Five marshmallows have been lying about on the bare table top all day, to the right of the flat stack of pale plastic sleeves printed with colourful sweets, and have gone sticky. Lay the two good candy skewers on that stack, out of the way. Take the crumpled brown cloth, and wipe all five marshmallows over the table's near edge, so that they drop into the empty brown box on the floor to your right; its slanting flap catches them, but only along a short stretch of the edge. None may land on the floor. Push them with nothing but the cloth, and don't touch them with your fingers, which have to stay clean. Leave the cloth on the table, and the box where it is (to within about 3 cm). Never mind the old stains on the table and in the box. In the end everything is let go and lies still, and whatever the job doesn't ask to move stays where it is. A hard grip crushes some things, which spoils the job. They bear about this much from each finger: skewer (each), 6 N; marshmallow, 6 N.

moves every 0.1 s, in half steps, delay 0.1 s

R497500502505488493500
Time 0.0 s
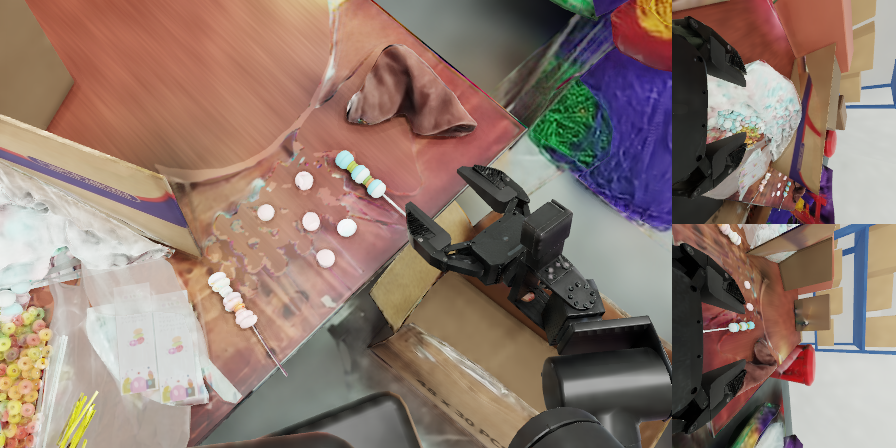C571 R553687327444531577581501558082e595661194 L382651237504558581600500495083e426659147

R493500504513474486500
R491502508520460478495e585474553
R489504509526450472495e591472573
R487510505525446467493
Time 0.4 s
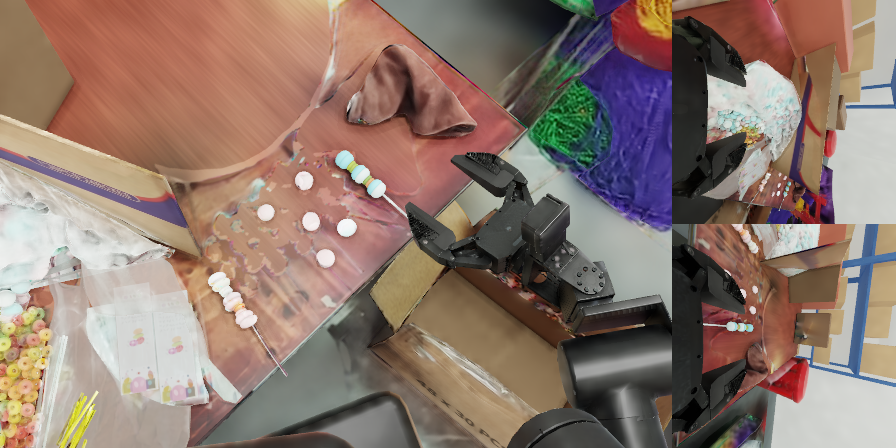C571 R550686328429530563561481577080e605658202 L382651237504558581600500495083e426659147

R487512510525446470495
R486504512527446471494
R489506513526448469495
R489506513526446469494
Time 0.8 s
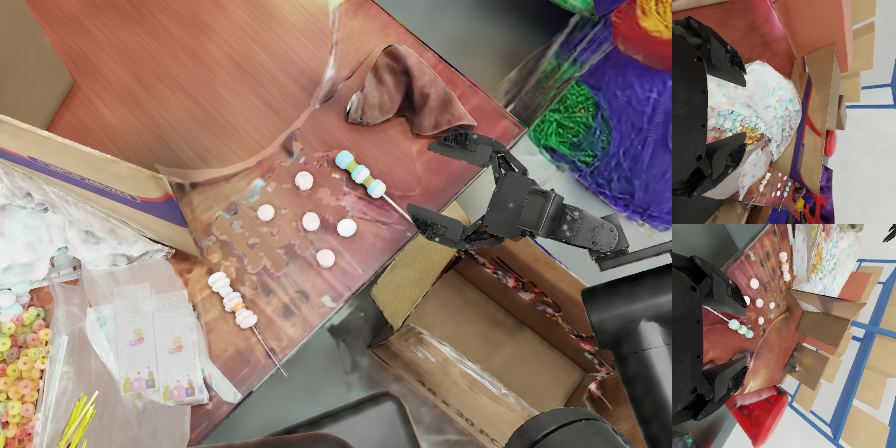C571 R547688329416538538519456587073e616655221 L382651237504558581600500495083e426659147

R487504514527446471495
R487506514527446471494
R487506514526446469495
R487506514526446469494
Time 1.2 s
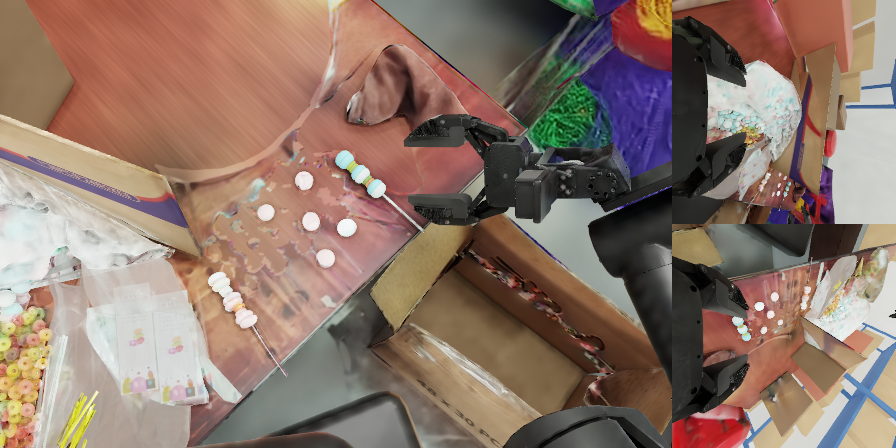C571 R544689330417554509468439572066e618650246 L382651237504558581600500495083e426659147

R485506515527446471500
R485510515527446471494
R485508515527446471495
R485508515527446471494
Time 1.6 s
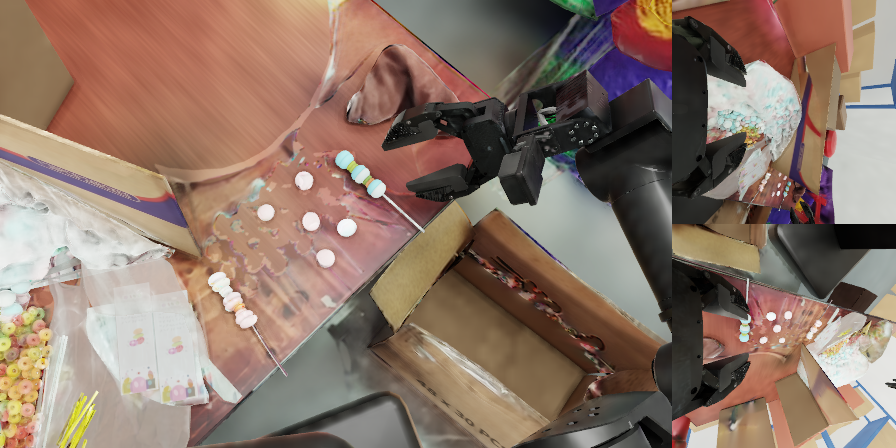C571 R542691331429570492435438544061e613646264 L382651237504558581600500495083e426659147

R485506518529446470500
R482508517527446471494
R479506516527446471495
R481510515527444471494
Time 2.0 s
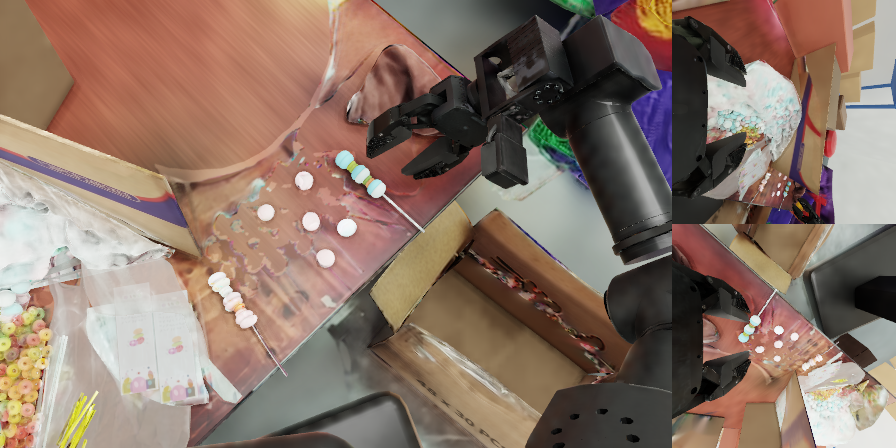C571 R539694334452586483413451502055e601642281 L382651237504558581600500495083e426659147

R481510515527444471500e443454566
R483512514527444471494e447450557
R489510513528444468495
R485512513526444469494
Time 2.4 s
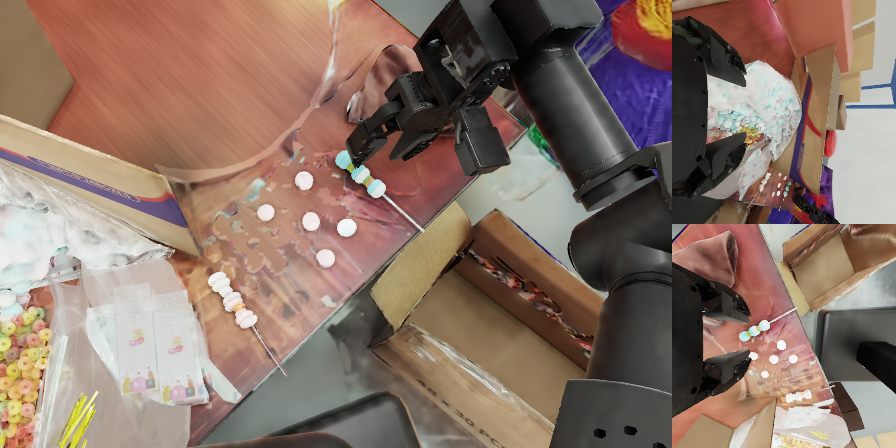C571 R536698336478597487413474459049e591632293 L382651237504558581600500495083e426659147

R488506516526442469495e477396545
R496506514526448472495e476422532
R493502508521458477500
R495500503509478488500
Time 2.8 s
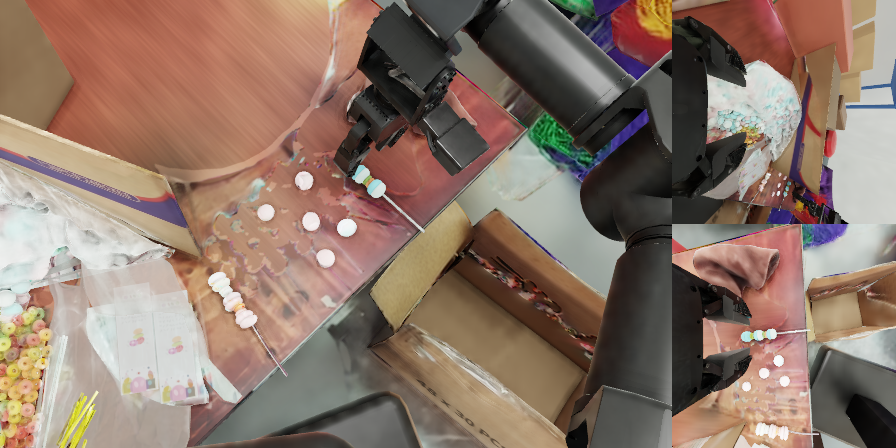C571 R535699339498600499429498430043e587619299 L382651237504558581600500495083e426659147

R495500498501494497500
hold
hold
hold
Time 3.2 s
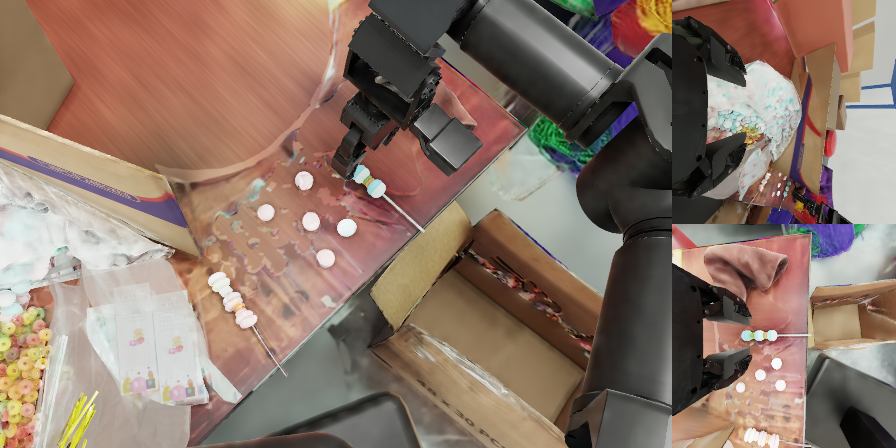C571 R534700338499600499431499428043e585618300 L382651237504558581600500495083e426659147

hold
R503518501
R504538500
R503552494
R500552491e503508498
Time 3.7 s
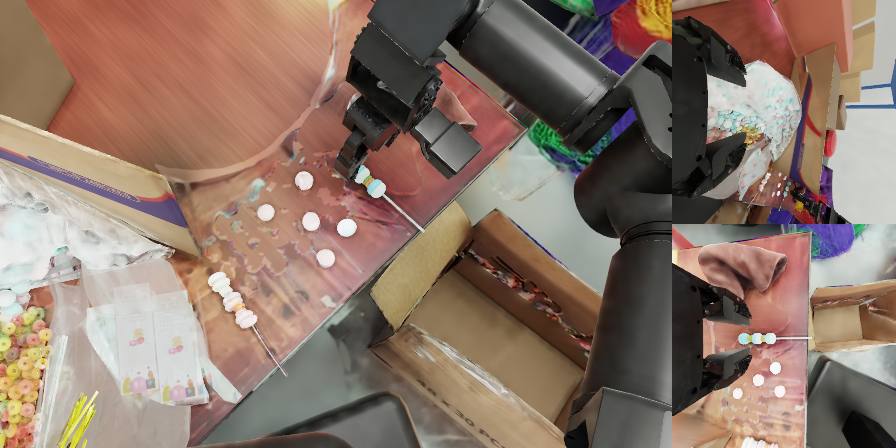C571 R536705339500600501430501428043e585620300 L382651237504558581600500495083e426659147

R495542491498500501495e503494501
R503532498501498497495
R503526501502498499495
R498524497500500500495
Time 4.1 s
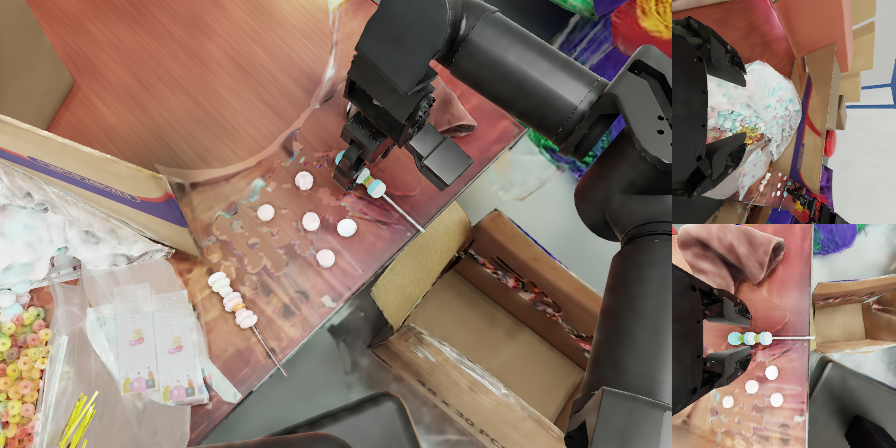C571 R535712339500600501431501428038e585620299 L382651237504558581600500495083e426659147

R497516495498500501495e499492503
R498506497498500501495e499488503
R503498501502498499495
R503500501500500500495
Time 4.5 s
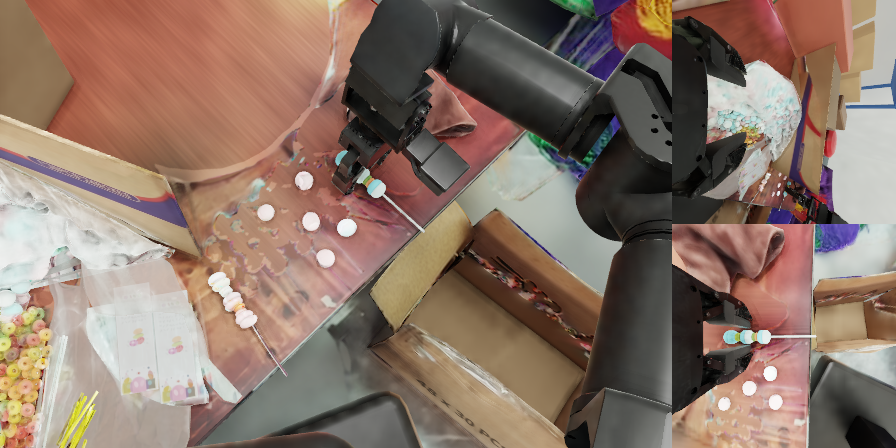C571 R535714338500600500431500428033e585620299 L382651237504558581600500495083e426659147

R500500500500500500495
R500500500500500500495
R500500500500500500495
R499500498500500500495
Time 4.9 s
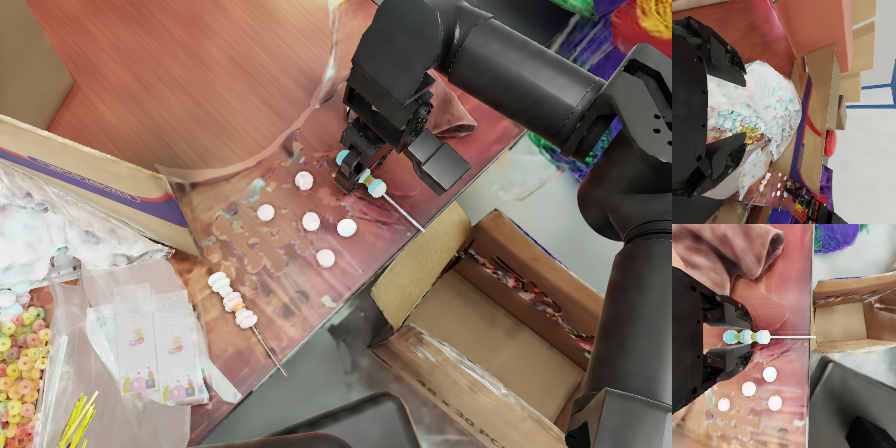C571 R535714338499600500431500428027e586620299 L382651237504558581600500495083e426659147

hold
hold
hold
R500472500
R500444500
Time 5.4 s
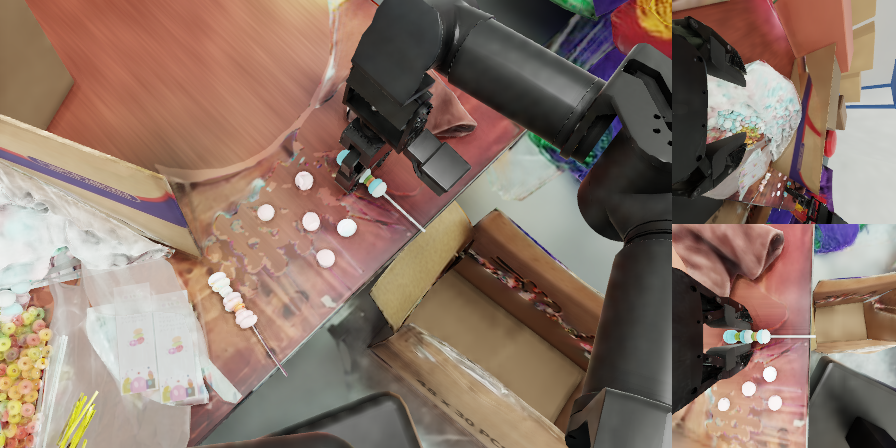C571 R535713337499600499431499428025e586618300 L382651237504558581600500495083e426659147

R491408491502506499500
R481388474502514499500
R469404449502520499500e536436494
R461430426503524498500e541450486
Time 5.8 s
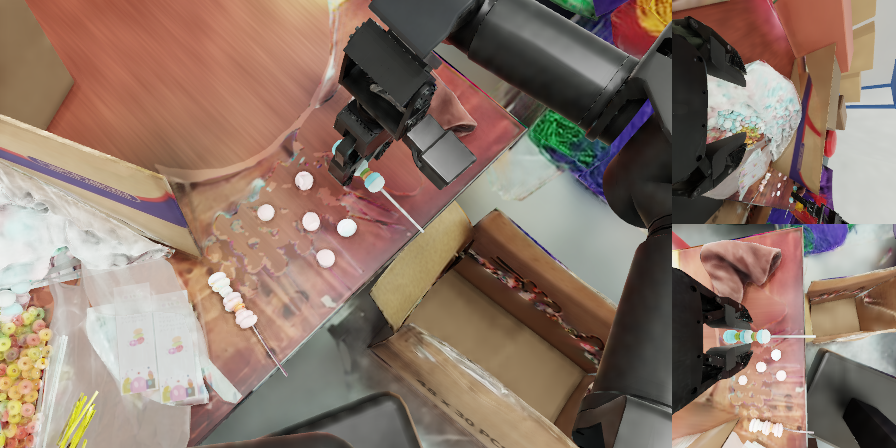C571 R529693331498600499424498436025e590611299 L382651237504558581600500495083e426659147

R451468401501522497500
R443490390499520498500
R439500383499520498500
R436500382500520500500
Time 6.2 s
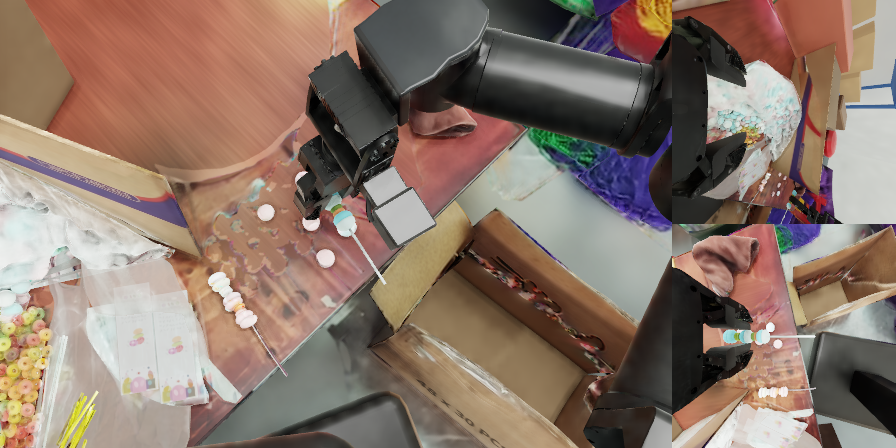C571 R518688312500600501413500450025e594608298 L382651237504558581600500495083e426659147

R435502383500520500500
R429504386498520501500e461540513
R417510397498520501500e434548521
R404514410498522501500
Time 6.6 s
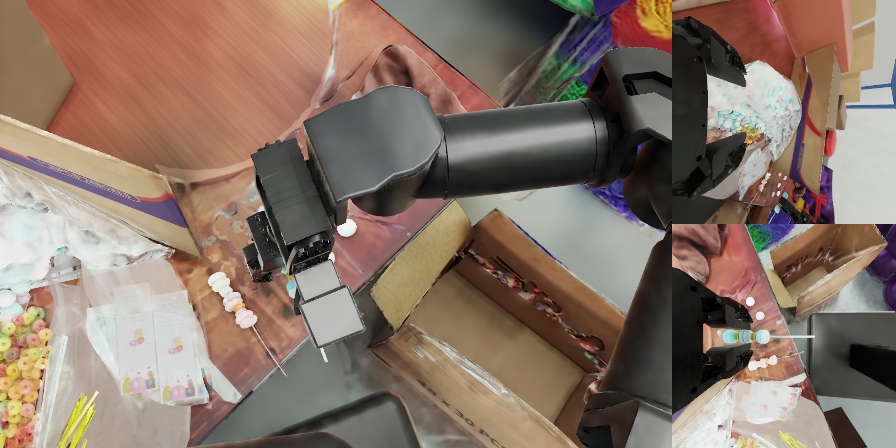C571 R503689290500600501406500466025e586613300 L382651237504558581600500495083e426659147

R392518434498522501500
R386522452498522501500
R381526468499524498500
R380530473499522498500
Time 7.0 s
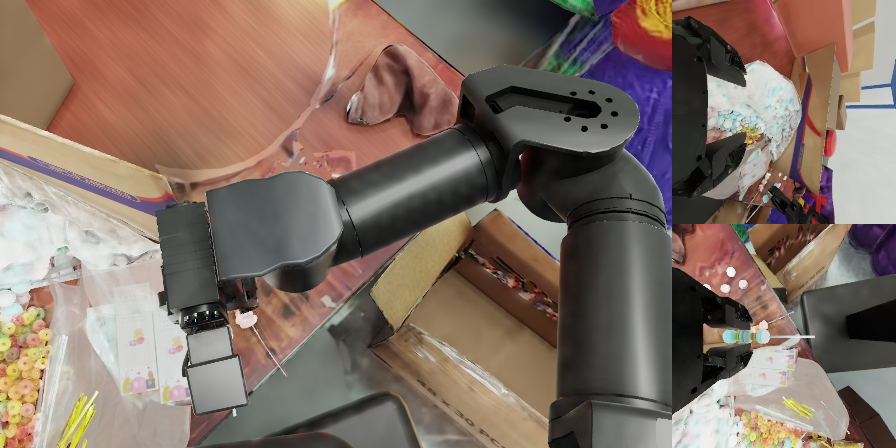C571 R479693279499600500402499482025e563621302 L382651237504558581600500495083e426659147

R385534479500522500500
R393536480500522500500
R426550486499514498500
R456562495499508498500e452520479
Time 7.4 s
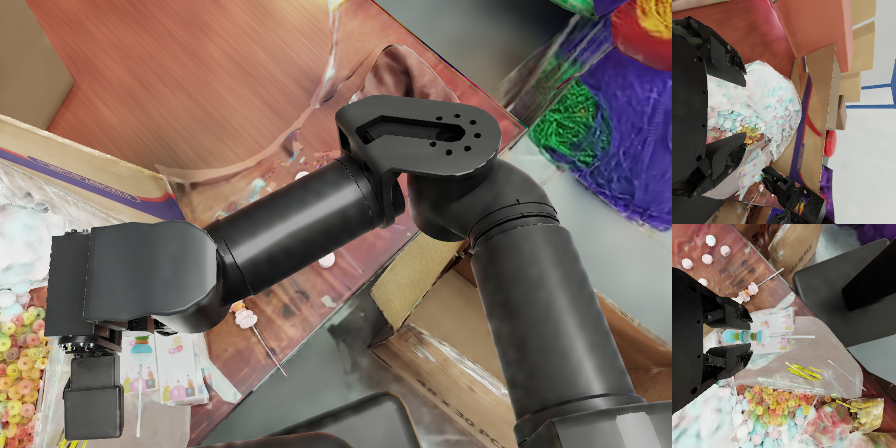C571 R458700275499600501400499495025e542626299 L382651237504558581600500495083e426659147

R485558502e479518487
R496544500
R499530498
R501522497
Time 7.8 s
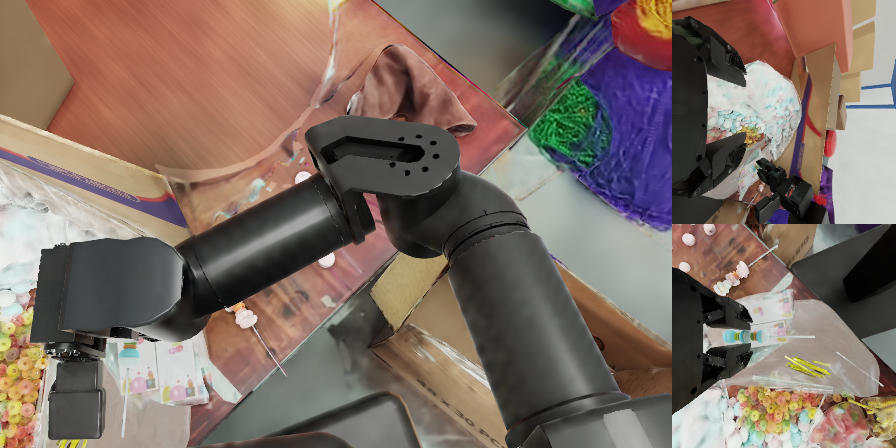C571 R456709276500600500400500497025e537629297 L382651237504558581600500495083e426659147

R501510497
R501504497
hold
hold
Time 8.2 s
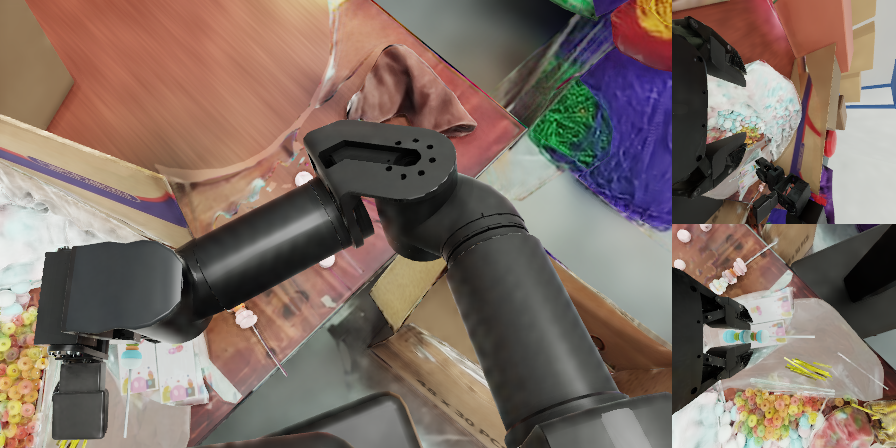C571 R456711276500600500400500497025e537630296 L382651237504558581600500495083e426659147

R499502498500498500514
R499502498500498500514
R499500498500500500511
R500500500500500500505
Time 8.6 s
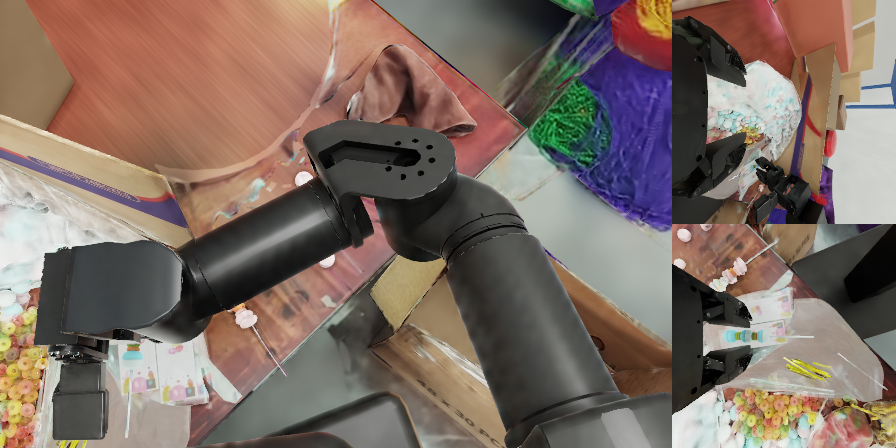C571 R456711275500600500400500497038e537630296 L382651237504558581600500495083e426659147

hold
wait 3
R502472499
R503442501
R526420513504486503500
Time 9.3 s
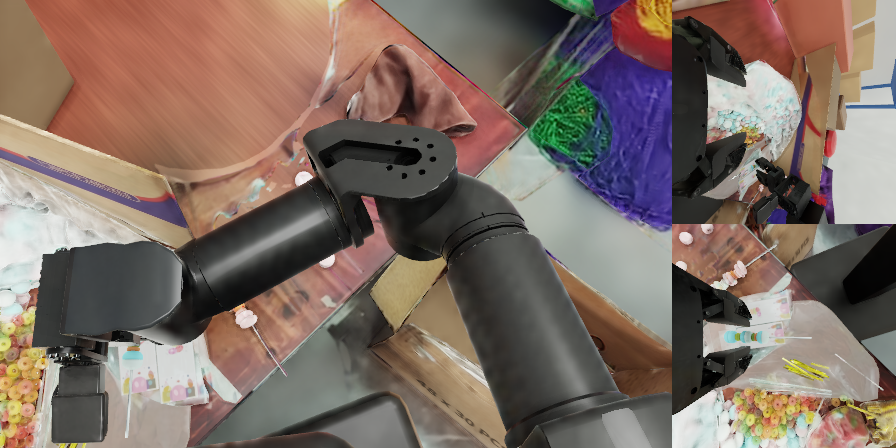C571 R456706275501600500400501496039e540628298 L382651237504558581600500495083e426659147

R550416524505474504500
R578454532506460503500
R591492536509448504500
R603514536510446501500
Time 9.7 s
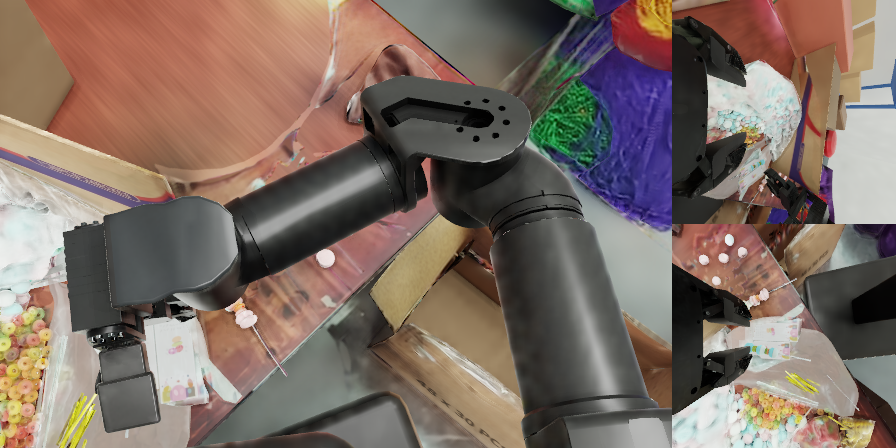C571 R470697281497600504405498469039e553620302 L382651237504558581600500495083e426659147

R603514536510448501500
R584512531508458502500
R567508525505466502500
R534502511503482501500
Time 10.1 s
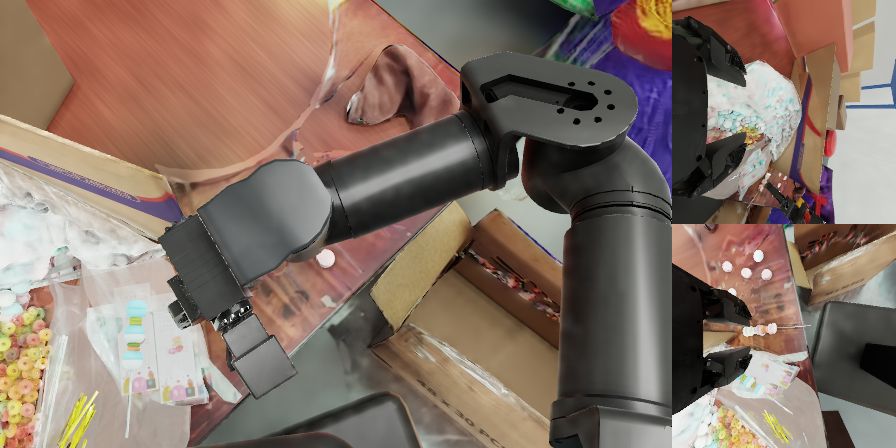C571 R488700286493599508420499440039e569615304 L382651237504558581600500495083e426659147

R510500506
hold
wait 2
R497518504500502500500
R498538505500504500500
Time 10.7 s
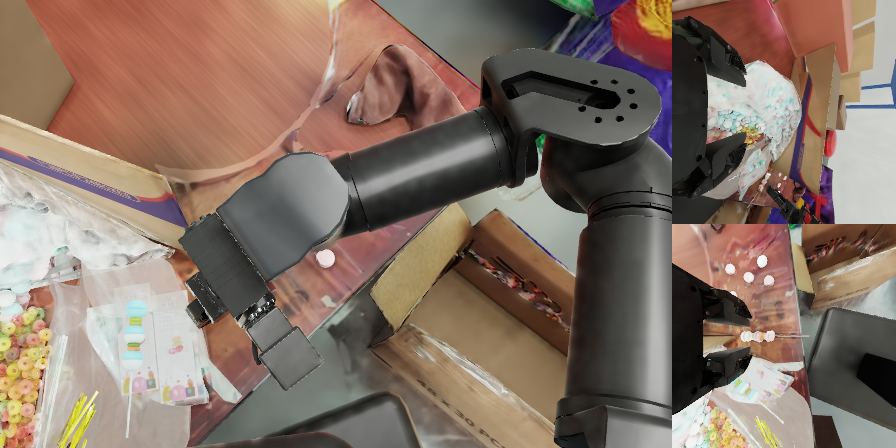C571 R489700288493599509421500439039e572615304 L382651237504558581600500495083e426659147

R502550503
R501552502499504498500
R501542502499504498495
R500534500497502499495
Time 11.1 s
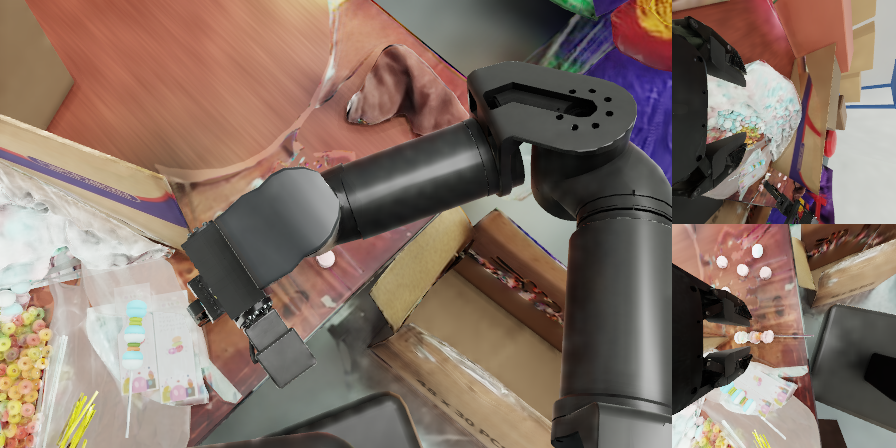C571 R488710289493599509419500441038e570619303 L382651237504558581600500495083e426659147

R500528500500500500495
R501526502500500500495
R501516497497500499495
R502506499499500498495
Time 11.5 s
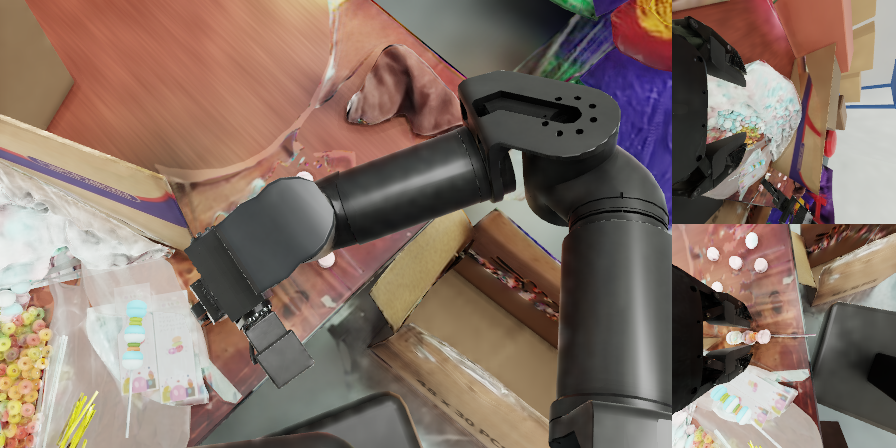C571 R488714289493599509419500441032e570621303 L382651237504558581600500495083e426659147

R502502499500500500495e503510498
R502502499500500500495e505510497
R503502498499500498495
R504500500499500498495
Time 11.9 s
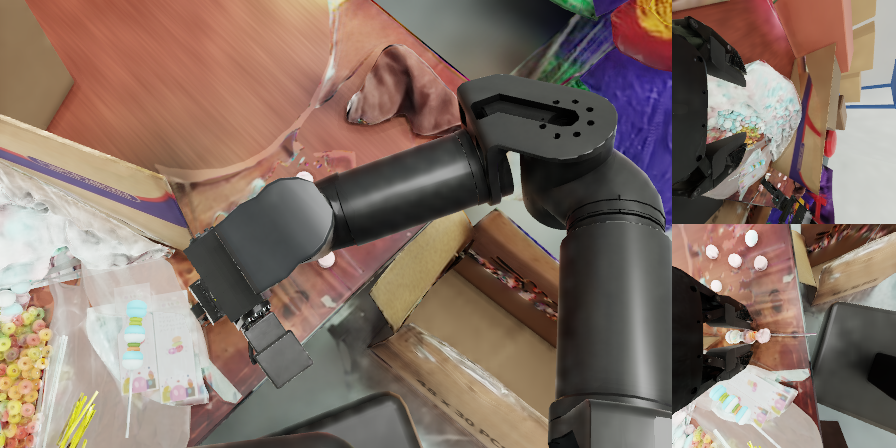C571 R488714289493599509419499441027e570622303 L382651237504558581600500495083e426659147

hold
hold
R503500501500500500509
hold
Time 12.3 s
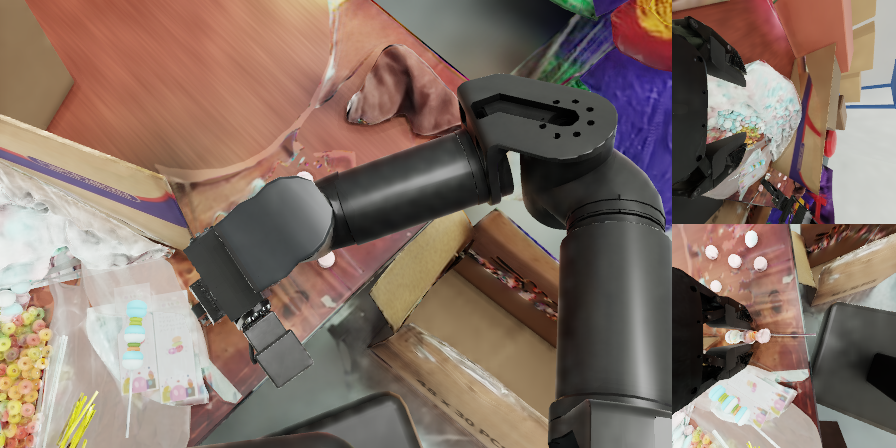C571 R488714289493599509419500441026e570622303 L382651237504558581600500495083e426659147

hold
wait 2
R499480498
R501460497
R486436492501510502500
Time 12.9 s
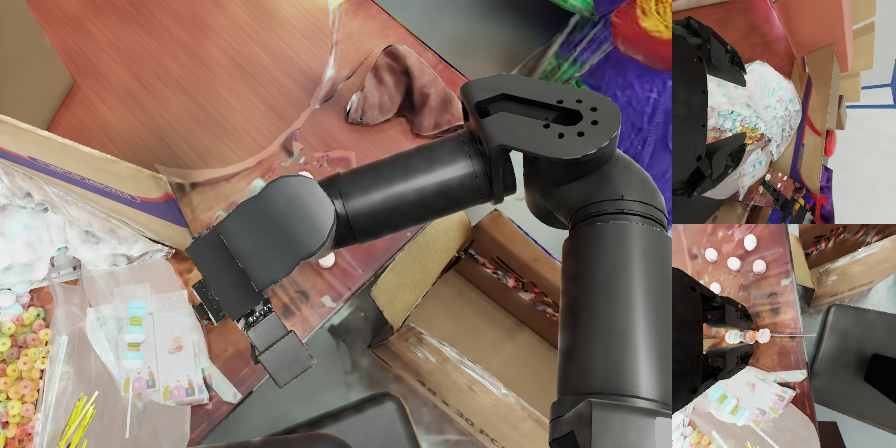C571 R489711288494600508419500441026e570621303 L382651237504558581600500495083e426659147

R473424485501522502500
R453450469502536503500
R438478459502546503500
R437496448498550501500
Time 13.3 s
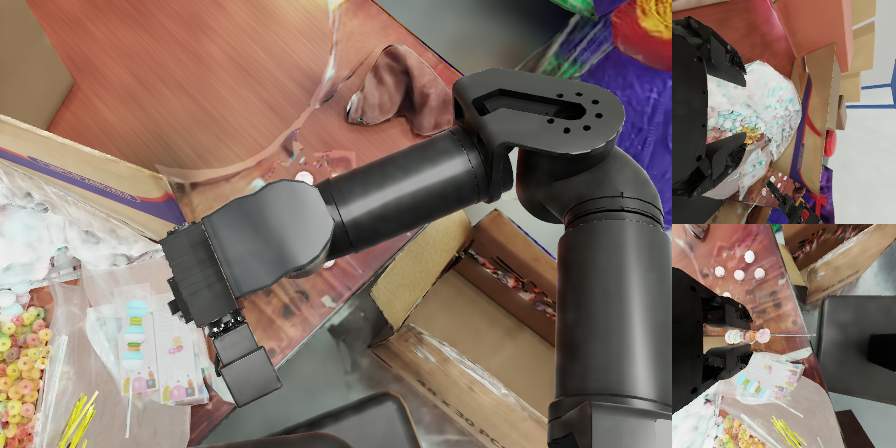C571 R482702284497599511407501464026e564622303 L382651237504558581600500495083e426659147

R437498453498552501500
R445514460499542503500
R453530465499532503500
R475538480500518500500
